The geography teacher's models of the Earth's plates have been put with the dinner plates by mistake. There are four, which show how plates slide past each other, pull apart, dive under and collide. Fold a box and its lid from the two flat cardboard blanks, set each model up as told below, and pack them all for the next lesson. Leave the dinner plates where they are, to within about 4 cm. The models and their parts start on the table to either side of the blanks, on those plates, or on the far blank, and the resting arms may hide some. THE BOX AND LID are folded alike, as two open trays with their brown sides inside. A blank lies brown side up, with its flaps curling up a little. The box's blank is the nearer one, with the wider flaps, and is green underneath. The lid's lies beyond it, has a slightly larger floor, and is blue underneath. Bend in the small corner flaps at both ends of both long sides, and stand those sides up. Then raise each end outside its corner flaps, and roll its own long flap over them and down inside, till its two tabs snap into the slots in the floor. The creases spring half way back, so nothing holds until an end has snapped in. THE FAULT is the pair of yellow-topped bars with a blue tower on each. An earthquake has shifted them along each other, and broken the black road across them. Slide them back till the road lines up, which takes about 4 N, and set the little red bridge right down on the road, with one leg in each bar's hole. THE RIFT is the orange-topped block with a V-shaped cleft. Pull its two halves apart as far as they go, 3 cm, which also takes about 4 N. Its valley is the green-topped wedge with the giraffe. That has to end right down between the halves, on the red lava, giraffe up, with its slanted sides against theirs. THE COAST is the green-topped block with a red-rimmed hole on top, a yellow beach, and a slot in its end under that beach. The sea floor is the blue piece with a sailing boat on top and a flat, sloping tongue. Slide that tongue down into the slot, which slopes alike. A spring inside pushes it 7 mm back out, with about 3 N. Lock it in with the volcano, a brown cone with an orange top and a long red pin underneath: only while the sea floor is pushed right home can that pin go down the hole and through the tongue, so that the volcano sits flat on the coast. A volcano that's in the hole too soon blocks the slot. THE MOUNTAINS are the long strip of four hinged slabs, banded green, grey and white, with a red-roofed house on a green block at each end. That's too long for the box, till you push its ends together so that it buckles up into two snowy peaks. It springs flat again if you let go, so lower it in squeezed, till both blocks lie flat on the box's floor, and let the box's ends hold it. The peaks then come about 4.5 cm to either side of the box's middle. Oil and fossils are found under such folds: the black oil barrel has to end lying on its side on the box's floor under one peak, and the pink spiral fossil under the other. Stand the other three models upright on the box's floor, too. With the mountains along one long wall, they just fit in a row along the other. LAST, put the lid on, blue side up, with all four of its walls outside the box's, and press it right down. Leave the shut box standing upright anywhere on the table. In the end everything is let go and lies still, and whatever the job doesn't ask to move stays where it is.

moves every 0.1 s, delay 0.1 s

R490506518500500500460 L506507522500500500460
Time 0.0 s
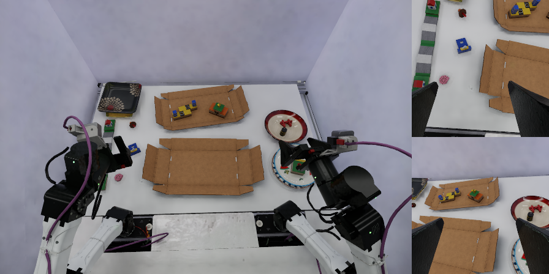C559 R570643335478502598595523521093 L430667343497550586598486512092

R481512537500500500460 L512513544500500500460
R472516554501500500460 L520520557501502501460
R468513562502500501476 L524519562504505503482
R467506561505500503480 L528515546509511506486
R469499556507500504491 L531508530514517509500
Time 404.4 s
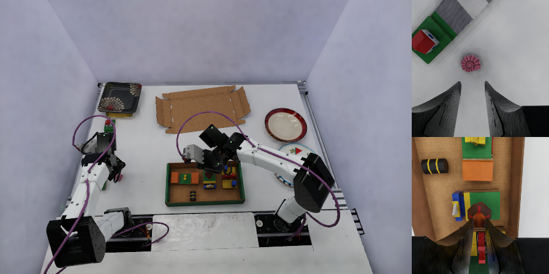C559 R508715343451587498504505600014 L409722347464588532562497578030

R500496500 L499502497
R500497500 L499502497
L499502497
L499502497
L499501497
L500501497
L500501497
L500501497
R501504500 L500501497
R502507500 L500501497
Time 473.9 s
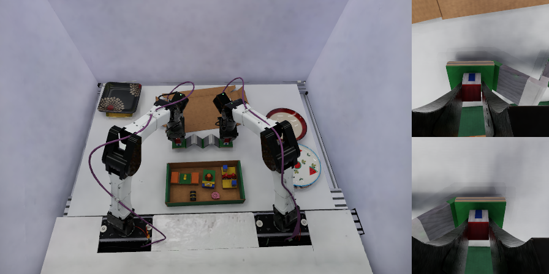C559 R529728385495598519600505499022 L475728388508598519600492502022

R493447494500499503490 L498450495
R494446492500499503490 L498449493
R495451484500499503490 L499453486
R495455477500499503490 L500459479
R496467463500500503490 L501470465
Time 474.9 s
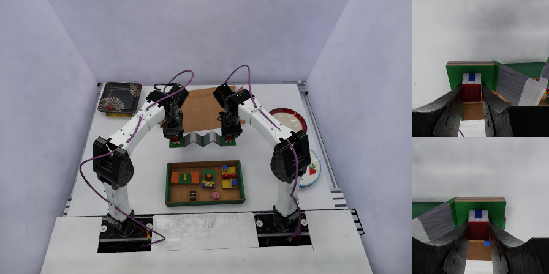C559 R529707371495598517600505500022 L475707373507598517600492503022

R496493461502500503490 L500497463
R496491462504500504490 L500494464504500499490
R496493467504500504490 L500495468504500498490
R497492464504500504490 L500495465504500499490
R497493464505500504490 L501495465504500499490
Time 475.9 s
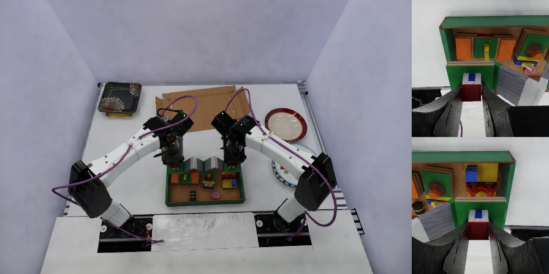C559 R531706341496599516600504499022 L477707344506599516600493503022

R497497464503499504490 L500499464503499498490
R497498468503500504490 L499501468
R497500468503500504490 L499502469
R497501474503500504490 L499503475
R497503476503500503490 L499506477
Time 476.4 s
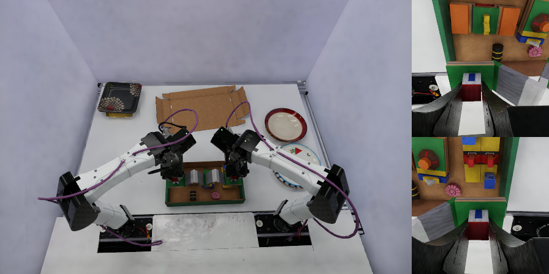C559 R531706328496598517600504500022 L478706331507598517600492503022

R497507482503500503490 L499509483
R496509489503500504490 L498511490
R496511494503500504490 L498513495
R495510498503500504490 L498513499503500500490
R495509501504500504490 L498512502503500500490
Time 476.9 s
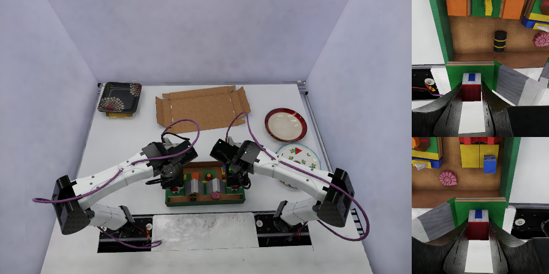C559 R532709322497599516600503500022 L478709325507599515600492503022

R495509502504500505490 L498512504503500499490
R495509503504500505490 L498513504504500499490
R494509504504500505490 L498514504504500499490
R494505504504500505490 L498510505504500499490
R494503504504500505490 L497506505504500499490
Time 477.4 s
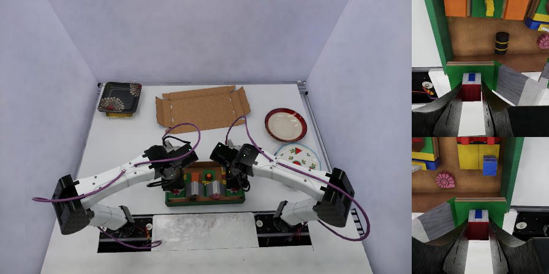C559 R532712322497599516600503500022 L478713325507599515600492503022

R495501503504500505490 L497503504504500500490
R495500503504500505490 L497503504503500500490
R495500504504500504490 L497503505504500500490
R494500504504500504490 L497503505504500500490
R494500504504500504490 L497503505504500500490
R494500504504500504490 L497503505503500500490
R494500504504500505490 L497503505503500500490
R494500504504500504490 L497502504503500500490
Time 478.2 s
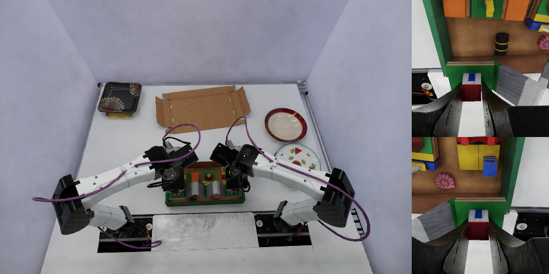C559 R532713322497599516600503500022 L478713325507599515600492503022

R495500504504500504490 L497502504503500500490
R495499503504500504490 L497502504503500499490
R495499503504500504490 L497502504503500499490
R495499503503500504490 L497501504503500499490
R496499504503500504490 L498501504503500499490
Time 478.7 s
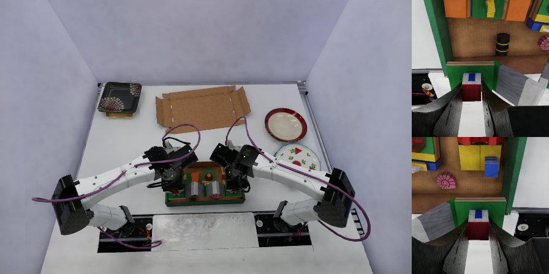C559 R532713322496599516600504500022 L478713325507598516600492503022

R496499504503500503490 L498502504
R496499504503500503490 L498502504
R496499504503500503490 L498502505
R496499504503500503490 L498501505
R496499504503500503490 L498501504
R496499504503500503490 L498501504
R496499503503499503490 L498501504
R497499503503499503490 L498501504
R497499503502500502490 L498502504
R497499503 L499501503
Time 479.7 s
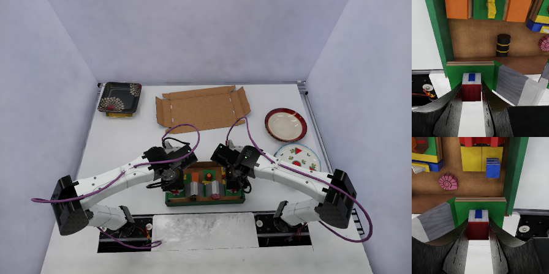C559 R531713322494598518600506500022 L477713325507598517600492503022

R498500502 L500502503
R498500502 L500501503
R498503503 L501504504
R499505504 L502507504
R499509504 L502510505
R499511504 L502512505
R499512504 L502513505
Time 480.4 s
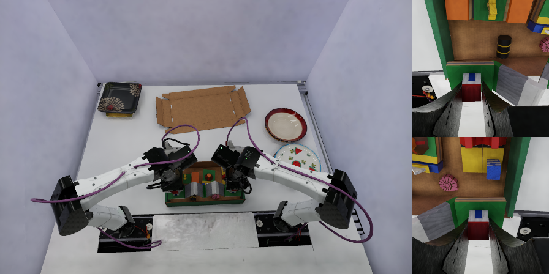C559 R531715322493598518600507500022 L477715325507598517600492503022

R499512504 L503515504
R499513504 L503515504
R499513504 L503516505
R499514504 L502516505
R499514504 L502517505
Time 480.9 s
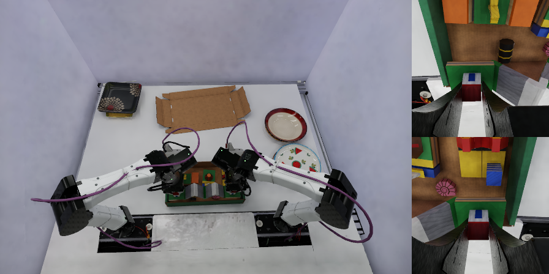C559 R531719322493598518600507500022 L477719325508598517600492503022

R500515504 L502518504
R501517504 L501519504501500501490
R502518503 L500519504
R503519503500499498490 L499520504
R504519503 L497520504
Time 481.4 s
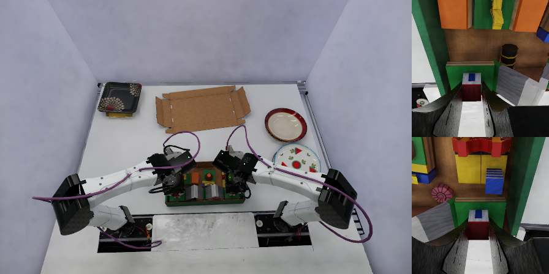C559 R532724322492598519600509500022 L478725325508598517600492503022

R505519503500499496490 L497520503501500502490
R505515503500499496490 L497515503
R506514503500499496490 L497514503
R506514503500499496490 L495514503
R506512503500499496490 L496513503
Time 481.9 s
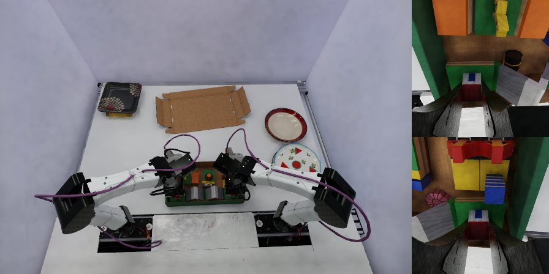C559 R532728322491598520600509500022 L478729325508598518600491503022

R507513502500499495490 L495513503
R507513502499500495490 L495513503501500503490
R508515502499500495490 L495514502501501503490
R508516502499500495490 L494515502500501504490
R508513502499500495490 L494512503500501504490
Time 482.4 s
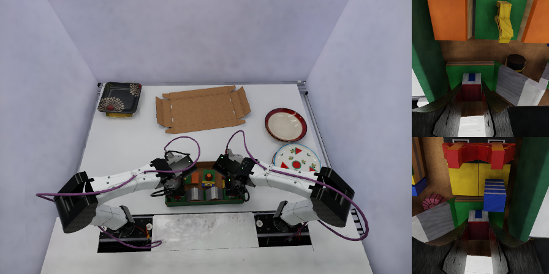C559 R532731322492598520600509500022 L478732325508598518600491503022

R508510502499500496490 L494509503501500503490
R507507502500499496490 L494506502501501503490
R507506502500499496490 L494505501501501503490
R507505502499499496490 L493505502501500503490
R508505501499499496490 L493504502501500503490
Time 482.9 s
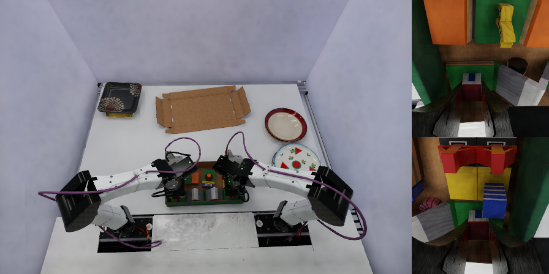C559 R532732322492598520600508500022 L478733325508598518600492503022

R508505501499499495490 L493504502500500503490
R508505501499499495490 L494504502500500503490
R508505501499499495490 L494504501500501503490
R508505501499499496490 L494504501500501503490
R508505501499499495490 L494504501500501503490
R507504501499500496490 L494504501500501503490
R507504501499500496490 L494504501500501503490
R507504501499500496490 L494504501500501503490
R507504501499500496490 L494504501
R507504501499499496490 L495503501
R507504501499499496490 L495503501
R507504500499499496490 L495503501
R507504500499499496490 L495503501
R507504500499499496490 L495503501
R506504500499499496490 L495503501
R507504500499499496490 L495503501
R508502500499499496514 L494502501500500502514
R509501500499499496514 L492500501501500503514
R510501500499499496513 L491500500501500503513
R511500500499500496500 L490499498500501503500
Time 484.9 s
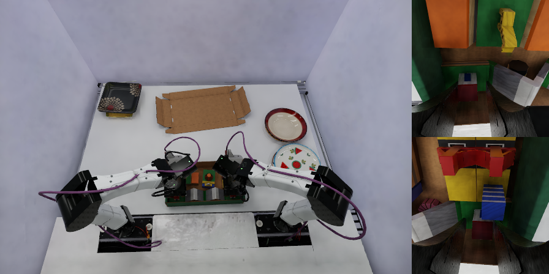C559 R532733323492598520600508500035 L477734326508598518600491504035

R510499499499500496500 L490499497500502504500
R510499498499500496500 L490498497500502504500
R509499497499500496500 L490498497500502504500
R509499497499500496500 L490498497500502504500
R509499498499500496500 L490498497500502504500
R509499498499500496500 L490498497500502504500
R510499498499500496500 L490498497500502504500
R509499497499500496500 L490498497500502503500
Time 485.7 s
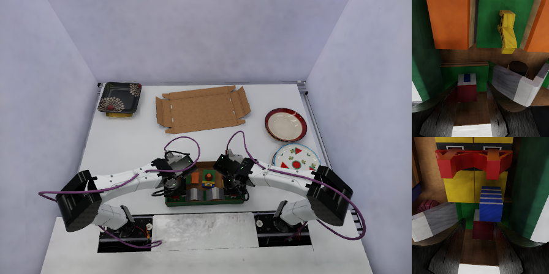C559 R532733323492598520600508500035 L477734326508598518600492503035

R509499498499500496500 L491498497500501503500
R509499497499500496500 L492499496
R510499498499500496500 L492500496499500503500
R509499498499500496500 L492501496499500503500
R509499498499500496500 L492501495499500503500
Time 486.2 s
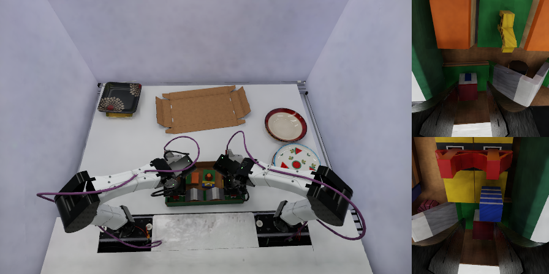C559 R532733323492598520600508500035 L477733326507598519600492503035

R509499497499500496500 L492501496499500503500
R509499497499500496500 L492501496499500503500
R509499498499500496500 L492501496499500503500
R510499498499500496500 L493501496499500503500
R510499498499500496500 L492501496499500503500
R509499497499500496500 L493501496499501503500
R509499497499500496500 L494501496
R509499497499500496500 L495500497
R510499498499500496500 L495500497
R510499498499500496500 L495500497
R509499498499500496500 L496500497
R509499498499500496500 L496500497
R509499498499500496500 L496500497
R509499497499500496500 L496500497
R509494497499500496500 L496495497
R508489498499500496500 L497490498
R507484498500500497500 L498486499
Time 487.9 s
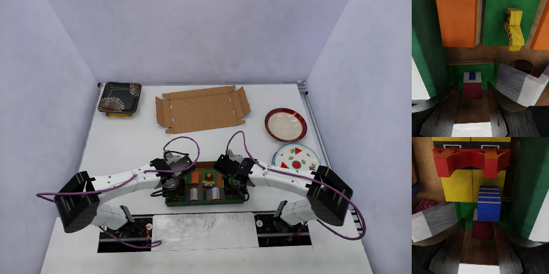C559 R533733323493598519600507500035 L476733326506598519600493502035

R504479500 L500482499
R503474501 L501478500
R503472500 L503475501
R505459501 L503461503
R506448501 L502448504501499498500
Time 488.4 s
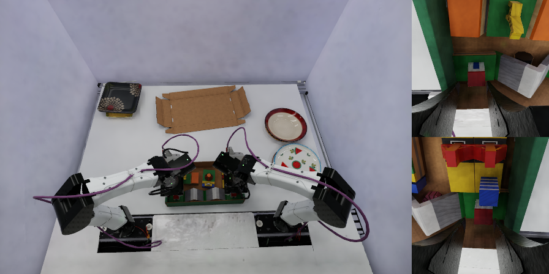C559 R533725323493598519600507500035 L474727325504598518600495502035

R506450519502498498500 L498449519501496493500
R507460534504497497500 L491457532501494488500
R509478552506495496500 L483475549500491483500
R506491563506492494500 L484486559500492478500
R501497571508490495500 L492490567504495474500
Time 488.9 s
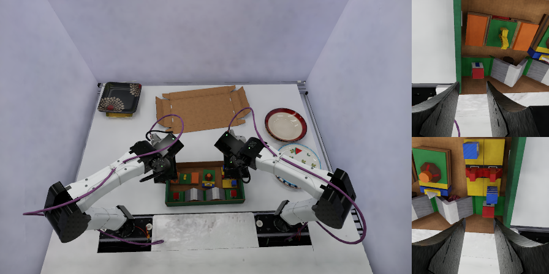C559 R532711337492597525600508500035 L467713339512597521597484518035

R496495578510488497500 L499490574509497471500
R492492581512488499500 L503492578514500472500
R490490583513488500500 L504492582517500472500
R489491583513488501500 L504490586521501474500
R489492582512488501500 L502487590524500475500
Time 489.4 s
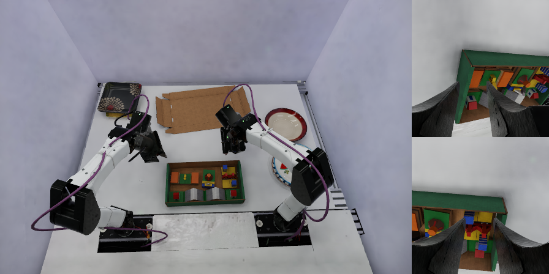C559 R531711367491594534599506509035 L458713365533588533586457528035

R489493582512489501500 L500485592527501478500
R487493582511489502500 L499482595529501480500
R487494581511489502500 L499483594531501484500
R487495580510489502500 L498486592531501486500
R488496579510490502500 L501506576528502489500
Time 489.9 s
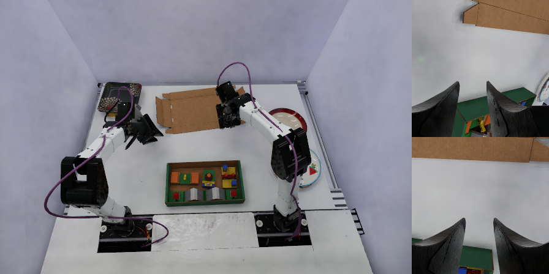C559 R528712399488589544598505518035 L452717392543573553575439523035

R488497577510490502500 L502523563524502491500
R489506569508491501500 L505516543519503493500
R490515560507491501500 L507505526514503494500
R493537541504492500500 L508490518512503494500
R494555527502493500500 L508482517511503494500
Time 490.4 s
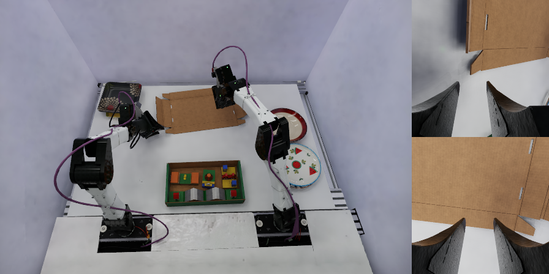C559 R525716427483583553596503526035 L451726404545564562573434515035

R495543515501495501500 L508486513509503495500
R494526510502496502500 L507489509507503495500
R495509507502497502500 L507490509506503495500
R495501506503498502500 L507490508505503495500
R496500504502498502500 L507491507505503495500
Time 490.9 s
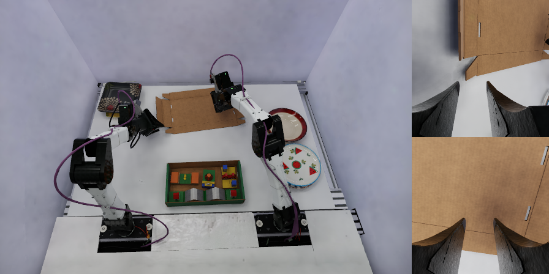C559 R524727429482583553596503529035 L451725406545562564573433513035

R497501503 L507491507505503495500
R498502501 L507491507505503495500
R498502501 L507491507505503495500
R498502501 L507491507505503496500
R498503500 L505492507505503496500
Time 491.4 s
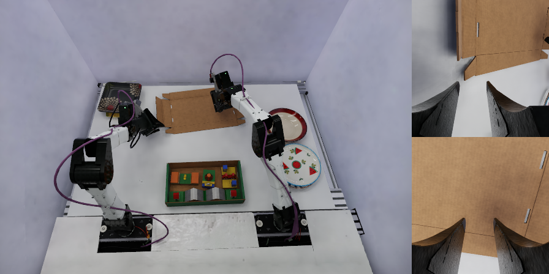C559 R524727430482583553596503529035 L452724406547560564572431512035

R498503500 L503495506503502497500
R498503500 L503496505502501498500
R498503500 L502498504
R498503500 L502498504
R499502500 L502498504
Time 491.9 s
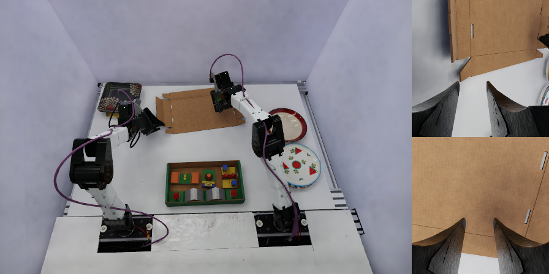C559 R524727430481582553596503529035 L452723406548559565571430510035

L502498504
R499502500 L502498504
L502498504
L502499504
R499502500 L502499503
L501498502
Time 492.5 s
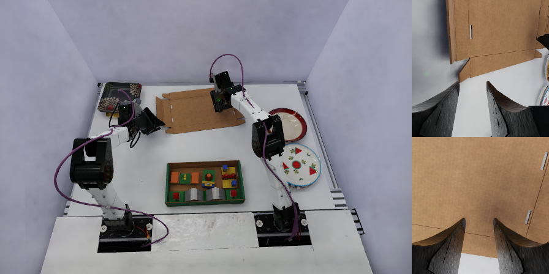C559 R524727430481582553595503530035 L453723407549558565570430510035

L501497502
L500497502
L500497502
L500497502
L501497502
L501497502
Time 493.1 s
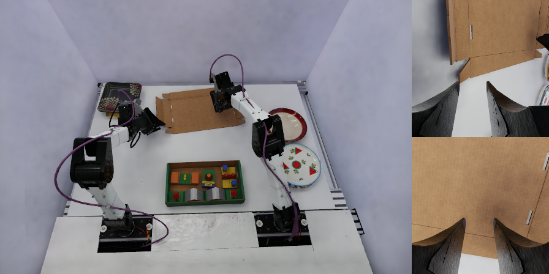C559 R524727430480582553595504530035 L453723407549558565570429509035

L501497502
L500497502
R499508499500500500495 L499506501503499500500
R499515498500500500495 L499515500504498501500
R498518498 L500521498504497501500
R497515499 L499528494502496501500
R495509503 L497525496501496501500
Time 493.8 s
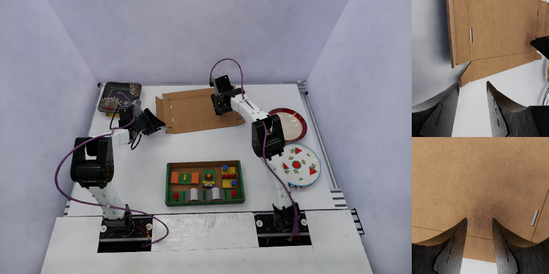C559 R524733428480584551595504530030 L453726407549555568570429508035

R495509504 L498519498502496501500
R496510503 L500514500502496502500
R497512502 L503512499502496502500
R498511501 L507511499501497502500
R498508500 L510510498
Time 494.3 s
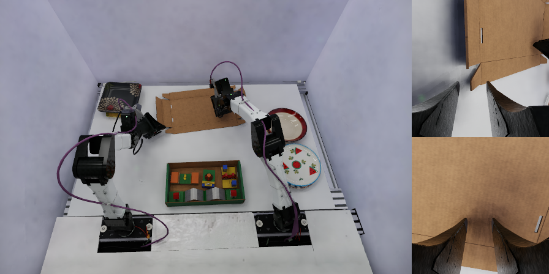C559 R524736429480582553595504531030 L453730408547553571569428507035

R498506500 L510509497
R498506500 L509509497
R498506499 L507509497498498502500
R498506499 L507510497498498502500
R498506499 L507510497498498502500
